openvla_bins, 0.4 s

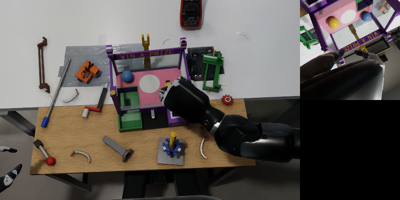R 55 -29 729, -22 -44 87, -91 -23 -34, 19, tips -6 89 168, -6 135 176, -16 97 119, -34 98 119, -51 98 109. L -319 140 668, 65 -24 72, -31 -95 -4, 30, tips -14 93 170, -15 147 177, 1 103 122, 22 107 121, 38 110 118. Camera 872, -3 -40 -92

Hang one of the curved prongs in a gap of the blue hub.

184 163 159 133 131 145 47 128 128 128 128 128 128 128 128 128 128 128 128 128 128 128 128 128 128 128 128 128 90 128 128 128 128 128 128 128 128 128 128 128 128 128 128 128
